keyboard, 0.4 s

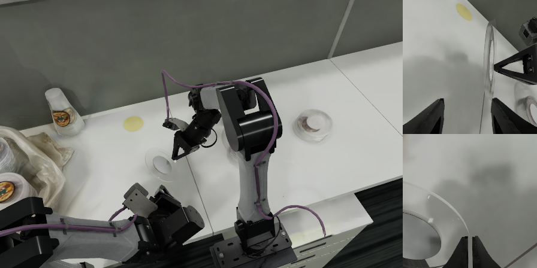R -77 771 535, -58 77 -27, 45 57 68, 3. L -116 735 385, -18 41 90, 65 -63 42, 40. Camera 855, 0 78 63, 100 0 0

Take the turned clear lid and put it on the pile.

R> d75 r12 w18 k1 e23 l18 x3 L> r1 s4
